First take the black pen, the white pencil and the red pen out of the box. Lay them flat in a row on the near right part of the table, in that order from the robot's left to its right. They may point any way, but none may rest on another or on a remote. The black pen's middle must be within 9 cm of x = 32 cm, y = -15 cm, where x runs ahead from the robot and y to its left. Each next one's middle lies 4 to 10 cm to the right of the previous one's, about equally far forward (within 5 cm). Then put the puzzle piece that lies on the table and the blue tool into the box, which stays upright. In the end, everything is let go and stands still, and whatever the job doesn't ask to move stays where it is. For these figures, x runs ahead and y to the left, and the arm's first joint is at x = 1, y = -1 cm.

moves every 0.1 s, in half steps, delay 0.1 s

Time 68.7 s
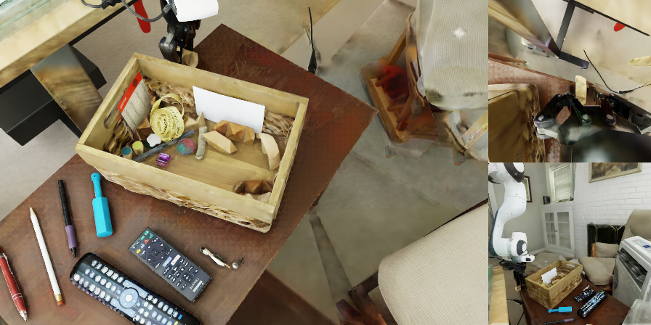C563 R467634379485599505536500593041e468464370

R500496500
R500496500
R500496500
R500496500
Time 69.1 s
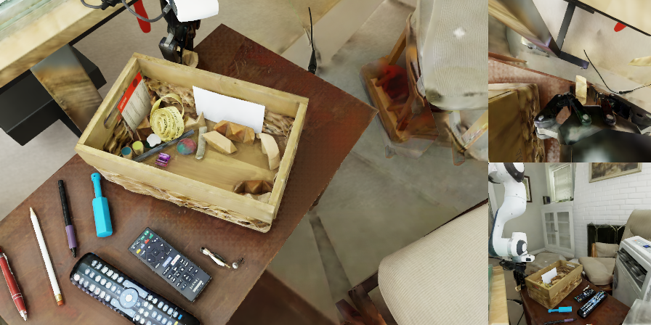C563 R467634379485599505535500594041e468464370

R500496500500498500460
R500496500500498500460
R500496500500500500464
R498496501500500500474
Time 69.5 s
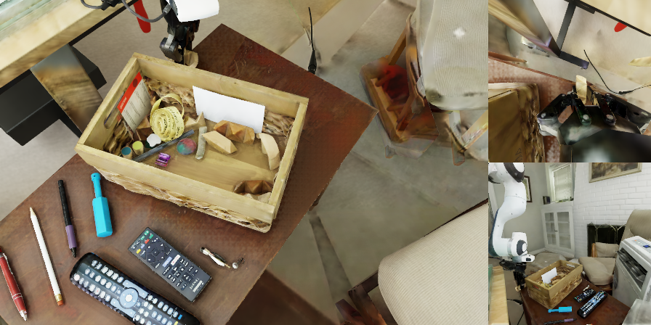C563 R467634379485599505535500594025e468464370

R497496500501500502478
R497498500501500502478
R496498501501500502478
R496498501
R496498501
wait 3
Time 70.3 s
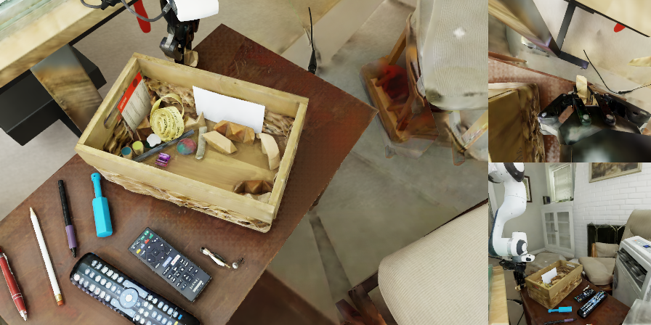C563 R467633379485599506535500594023e468464370

hold
hold
hold
hold
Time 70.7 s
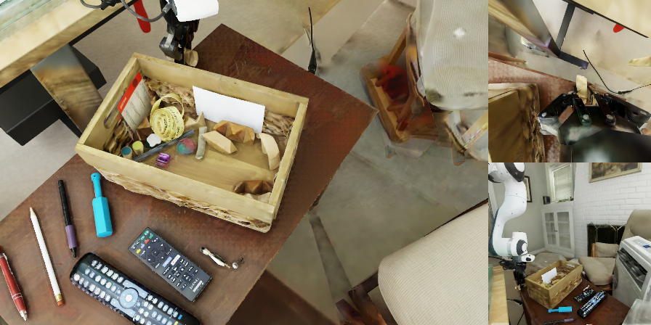C563 R467633379485599506535499594023e467464369

hold
hold
R502490499
R502480499
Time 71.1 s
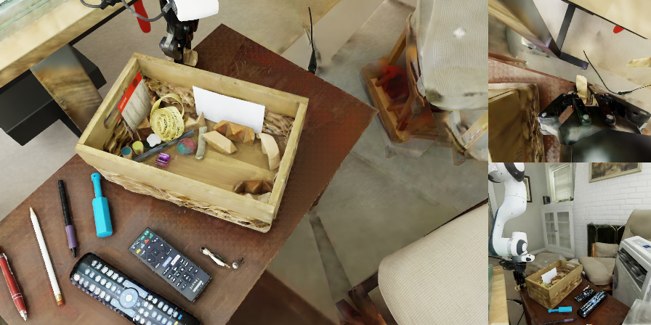C563 R467633379485599506534499594023e467463369

R502456499
R500434497
R503400492499504498490
R504372483499508498490
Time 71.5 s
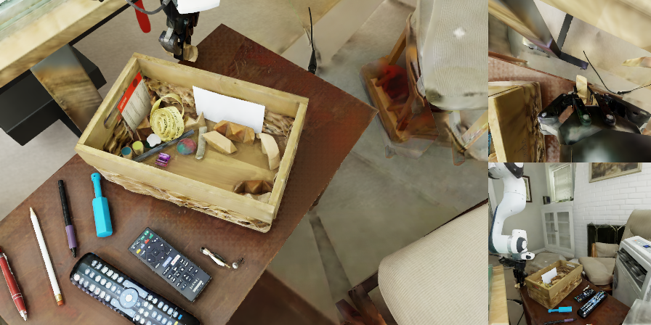C563 R467629379485599506534500594023e463458367

R511360470500512497490
R516358454500514494490
R520372435500516494490
R522390422500518494490
